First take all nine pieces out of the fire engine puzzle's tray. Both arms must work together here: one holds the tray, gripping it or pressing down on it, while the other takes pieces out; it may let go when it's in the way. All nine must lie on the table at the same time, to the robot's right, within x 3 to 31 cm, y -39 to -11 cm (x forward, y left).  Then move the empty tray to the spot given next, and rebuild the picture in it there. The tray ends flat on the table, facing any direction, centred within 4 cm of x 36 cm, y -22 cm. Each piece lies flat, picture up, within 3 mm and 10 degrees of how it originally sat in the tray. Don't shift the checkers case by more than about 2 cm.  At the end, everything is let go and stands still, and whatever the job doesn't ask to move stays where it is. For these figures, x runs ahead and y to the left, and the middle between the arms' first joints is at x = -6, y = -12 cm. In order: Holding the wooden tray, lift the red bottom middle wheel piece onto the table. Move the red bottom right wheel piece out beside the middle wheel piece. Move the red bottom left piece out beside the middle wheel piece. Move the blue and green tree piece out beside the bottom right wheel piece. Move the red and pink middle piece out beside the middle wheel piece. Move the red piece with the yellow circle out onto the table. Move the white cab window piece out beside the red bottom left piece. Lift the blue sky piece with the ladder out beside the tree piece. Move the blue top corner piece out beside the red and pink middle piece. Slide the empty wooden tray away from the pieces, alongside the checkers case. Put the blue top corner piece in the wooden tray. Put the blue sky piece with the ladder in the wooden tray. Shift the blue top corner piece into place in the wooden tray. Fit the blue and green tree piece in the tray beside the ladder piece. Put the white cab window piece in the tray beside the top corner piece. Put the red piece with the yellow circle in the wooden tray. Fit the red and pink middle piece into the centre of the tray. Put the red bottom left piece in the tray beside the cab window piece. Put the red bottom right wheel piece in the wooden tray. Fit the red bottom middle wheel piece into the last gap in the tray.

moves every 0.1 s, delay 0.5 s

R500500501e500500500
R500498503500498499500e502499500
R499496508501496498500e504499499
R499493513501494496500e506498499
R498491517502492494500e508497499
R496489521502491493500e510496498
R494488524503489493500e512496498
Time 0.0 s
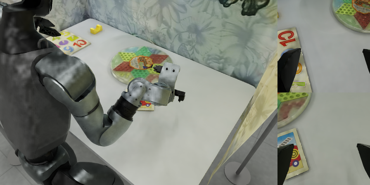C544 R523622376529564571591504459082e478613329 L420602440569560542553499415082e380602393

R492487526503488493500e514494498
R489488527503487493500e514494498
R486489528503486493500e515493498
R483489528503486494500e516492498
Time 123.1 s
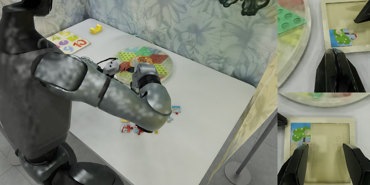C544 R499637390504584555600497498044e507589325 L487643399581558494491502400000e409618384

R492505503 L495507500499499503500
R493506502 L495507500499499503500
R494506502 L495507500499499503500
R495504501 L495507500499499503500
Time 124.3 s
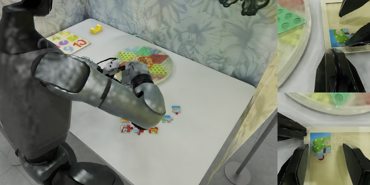C544 R493639394504584555600497497044e505593329 L487643399581558494491502400000e409618384

R498502499 L495507500499499503500
R501501499499499501530 L495507500499499503500
R504501498499499501531 L495507500499499503500
R507501498499499500517 L495507500499499503500
R510500499 L495507500499499503500
R511501500 L495507500499499503500
R510501500 L495507500499499503500
R509500500 L495507500499499503500
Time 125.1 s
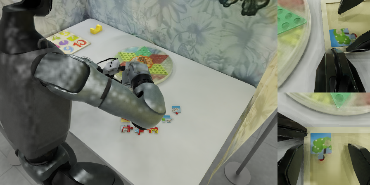C544 R493639393502584554600499498072e505592329 L487643399581558494491502400000e409618384

R506499500 L495507500499499503500
R505499500 L495507500499499503500
R504499500 L495507500499499503500
R504499500 L495507500499499503500
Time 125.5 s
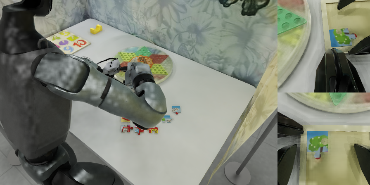C544 R495640393502584554600499499074e505592329 L487643399581558494491502400000e409618384

R504499500 L495507500499499503500
R504499500 L495507500499499503500
R504499500 L495507500499499503500
R504499500 L495507500499499503500
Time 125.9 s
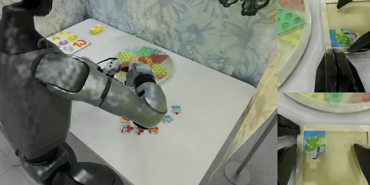C544 R496640393502584554600498498074e505592329 L487643399581558494491502400000e409618384

R504499500 L495507500499499503500
R504499500 L495507500499499503500
R503499500 L495507500499499503500
R503499500 L495507500499499503500
R503499500 L495507500499499503500
R502499500 L495507500499499503500
R503499500 L495507500499499503500
R503499500 L495507500499499503500
R502499500 L495507500499499503500
R502499500 L495507500499499503500
R503499500 L495507500499499503500
R502499500 L495507500499499503500
R502499500 L495507500499499503500
R502499501 L495507500499499503500
R502499500 L495507500499499503500
R502499500 L495507500499499503500
R502499500 L495507500499499503500
R502499500 L495507500499499503500
R502501502 L495507500499499503500
R502503503501502500500 L495507500499499503500
R502505500 L495507500499499503500
R500505497 L495507500499499503500
R500504496 L495507500499499503500
R501504496 L495507500499499503500
R503504496 L495507500499499503500
R506504496 L495507500499499503500
R507504496 L495507500499499503500
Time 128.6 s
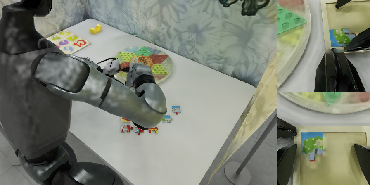C544 R496641394503583555600499497074e505592329 L487643399581558494491502400000e409618384

R508504495 L495507500499499503500
R509504495498501498500 L495507500499499503500
R509503495498501498500 L495507500499499503500
R507504495497501498494 L495507500499499503500
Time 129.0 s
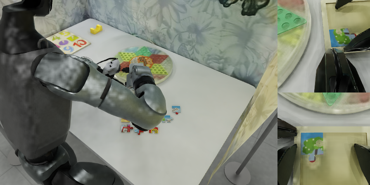C544 R496641394502583556600499497074e505592328 L487643399581558494491502400000e409618384

R506505495497501498494 L495507500499499503500
R504505496498501498490 L495507500499499503500
R503504496498500499493 L495507500499499503500
R502504496 L495507500499499503500
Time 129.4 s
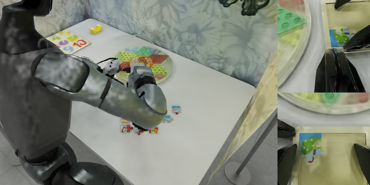C544 R497641394501583556600500498074e505592328 L487643399581558494491502400000e409618384

R500504496 L495507500499499503500
R500504496 L495507500499499503500
R500504496 L495507500499499503500
R498503496498501500488 L495507500499499503500
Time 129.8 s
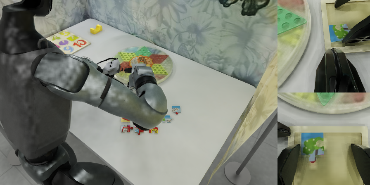C544 R498641394503583556600498497063e506591328 L487643399581558494491502400000e409618384

R496503496498501500488 L495507500499499503500
R494503497498500501479 L495507500499499503500
R493503497499500501485 L495507500499499503500
R496503497499500501479 L495507500499499503500
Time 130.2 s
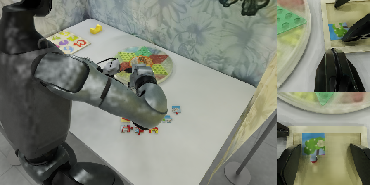C544 R498641394503583556600498497063e506592328 L487643399581558494491502400000e409618384

R496502497499500501485 L495507500499499503500
R498503496498500501493 L495507500499499503500
R498503496 L495507500499499503500
R498503496 L495507500499499503500
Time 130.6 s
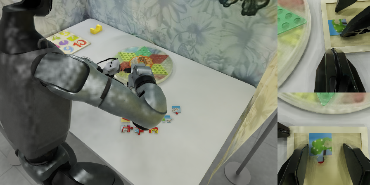C544 R498641394504583556600497497038e505592328 L487643399581558494491502400000e409618384

R498503496 L495507500499499503500
R498503496498500501506 L495507500499499503500
R498502497 L495507500499499503500
R498502497 L495507500499499503500
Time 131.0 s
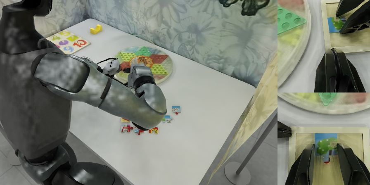C544 R498641394504583556600497497028e505592328 L487643399581558494491502400000e409618384

R498502497 L495507500499499503500
R498502497 L495507500499499503500
R498502497 L495507500499499503500
R498502498 L495507500499499503500
R498502498 L495507500499499503500
R498502498 L495507500499499503500
R499502498 L495507500499499503500
R498502498 L495507500499499503500
R500501499 L495507500499499503500
R501499500 L495507500499499503500
R501497500 L495507500499499503500
R501495500 L495507500499499503500
R501492500 L495507500499499503500
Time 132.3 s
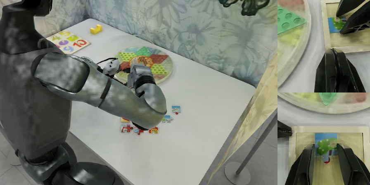C544 R497641394504583555600497497028e505592329 L487643399581558494491502400000e409618384

R501489500 L495507500499499503500
R502487493 L495507500499499503500
R502485487503501500500 L495507500499499503500
R502488477504501500500 L495507500499499503500
R499490471504500500500 L495507500499499503500
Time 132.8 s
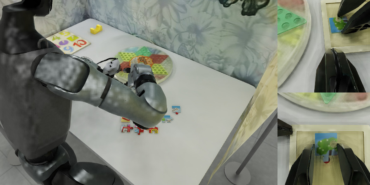C544 R497641393503585553600498498028e506591328 L487643399581558494491502400000e409618384

R499491470505500500500 L495507500499499503500
R499491472505499499500 L497504500
R500491472505500499500 L498501500499499503500
R501491473505499498500 L499498500
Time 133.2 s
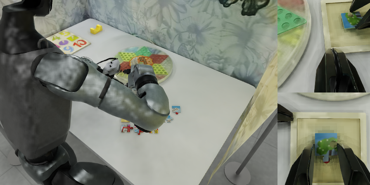C544 R498639386503586551600498497028e506588322 L487643399581558494491502400000e409618384

R501492472506499498500 L497492501
R502492472506499498500 L495485501
R502492474506499498500 L496480502
R502491476506498498500 L490472506501501497540
